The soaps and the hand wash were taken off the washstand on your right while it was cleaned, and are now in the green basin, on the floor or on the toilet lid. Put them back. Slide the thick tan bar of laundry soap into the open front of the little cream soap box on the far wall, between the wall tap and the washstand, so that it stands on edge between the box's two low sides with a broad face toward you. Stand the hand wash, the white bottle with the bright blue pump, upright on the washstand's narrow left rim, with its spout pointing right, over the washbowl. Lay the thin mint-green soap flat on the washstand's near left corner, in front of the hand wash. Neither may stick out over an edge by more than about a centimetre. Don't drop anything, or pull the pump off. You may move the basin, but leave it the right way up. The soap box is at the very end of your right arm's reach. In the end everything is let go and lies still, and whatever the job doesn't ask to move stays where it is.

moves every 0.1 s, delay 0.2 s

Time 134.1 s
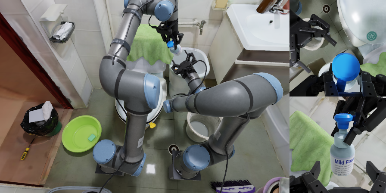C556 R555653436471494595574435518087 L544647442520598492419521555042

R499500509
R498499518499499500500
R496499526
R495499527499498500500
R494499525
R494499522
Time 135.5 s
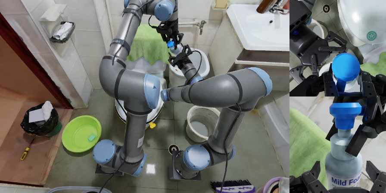C556 R550652452469494595573435520087 L544647441520598493419521555042

R500501500500500500460
R500501500500500500460
R500501500500500500460
R500500499500500500460
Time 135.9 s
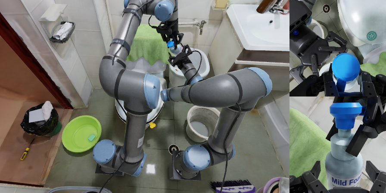C556 R550652452469494595573435520068 L544647442520598493419521555042

R500500499500500500460
R500500500500500500460
R500500500500500500460
hold
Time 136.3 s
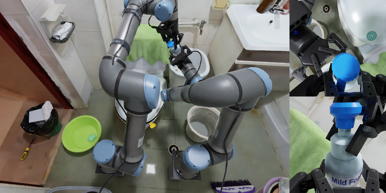C556 R550652452469494595573435520065 L544647441520598493419521555042

L501500500500500500540
R500500499 L501500500500500500540
L500499500500500500540
L500499501500500500539
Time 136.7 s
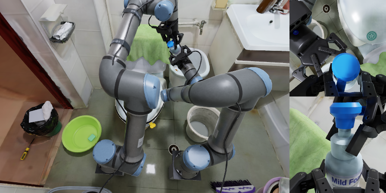C556 R550652452469494595573435520065 L544647442520598493419521555048

R500499499 L497483503500500500526
L494467505500500500514
R503500488 L482448499500500499500
R505500477 L473442490499501497500
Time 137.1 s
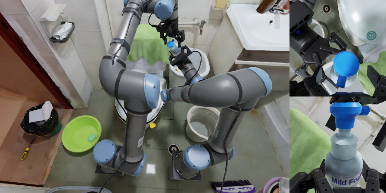C556 R550653452469495595573435520065 L543638442521598493419521555087

R520495472500503502490 L452467482496502496500
R533488477499505504490 L438494480493504497500
R549481490498508508490 L430531480491504498500
R553477500498509509490 L434540483492504499500
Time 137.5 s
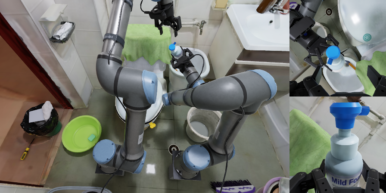C556 R557652444472495596575437519065 L529628437524596489422526556087

R555475510498510510490 L440553484493502498500
R555474512498511510490 L442554486494502499500
R555474514497511511490 L443557485495502498500
R554474515497511510490 L444558485496502498500
